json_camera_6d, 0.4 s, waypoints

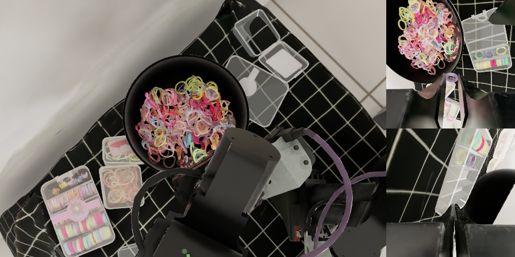R 102 79 774, -81 8 58, -59 -10 -80, 0. L 16 61 672, 17 -31 93, 57 81 17, 17. Camera 792, -1 -17 -99
{"right": {"position": [0.102, 0.079, 0.774], "rotation": [0.007, 0.991, -0.133, -0.589, -0.103, -0.801], "gripper": 0.000}, "left": {"position": [0.016, 0.061, 0.672], "rotation": [0.806, -0.503, -0.313, 0.568, 0.805, 0.169], "gripper": 0.017}}

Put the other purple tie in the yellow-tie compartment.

{"right": {"position": [0.103, 0.082, 0.778], "rotation": [0.029, 0.990, -0.139, -0.600, -0.094, -0.794], "gripper": 0.000}, "left": {"position": [0.042, 0.090, 0.704], "rotation": [0.566, -0.651, -0.507, 0.790, 0.605, 0.105], "gripper": 0.011}}
